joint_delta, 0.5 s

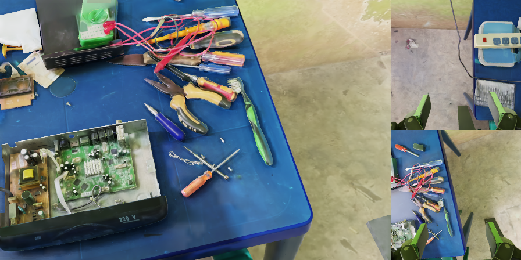R joints 16 -47 -8 -161 -3 134 28, 376 -411 315, 32 12 -94, -26 -95 -20, 88. L joints 5 -62 7 -160 1 125 9, 350 530 400, 47 -2 -88, 0 -100 3, 87. Camera -109 -53 709, 52 -14 -85, -27 -96 -1

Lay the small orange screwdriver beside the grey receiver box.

R664694522529545592828500
